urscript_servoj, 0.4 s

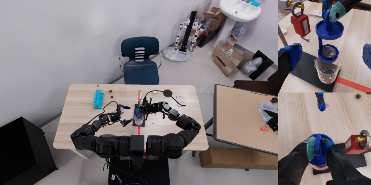R joints 51 44 -67 98 59 29 -34, 303 4 237, 19 78 -59, 97 -24 0, 5. L joints -28 -58 62 91 -40 -33 -18, 281 52 222, 32 -92 -22, -94 -33 0, 80. Camera -184 9 1245, 53 -1 -85, 0 -100 1
servoj([0.8963, 0.7696, -1.1608, 1.7022, 1.0340, 0.5030, -0.5937]) # right
rq_move(241) # right
servoj([-0.4875, -1.0195, 1.0772, 1.5944, -0.6924, -0.5751, -0.3159]) # left
rq_move(39) # left

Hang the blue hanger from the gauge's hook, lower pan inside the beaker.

rq_move(255) # right
servoj([-0.5164, -0.9047, 1.0853, 1.5617, -0.7055, -0.5315, -0.2286]) # left
rq_move(70) # left
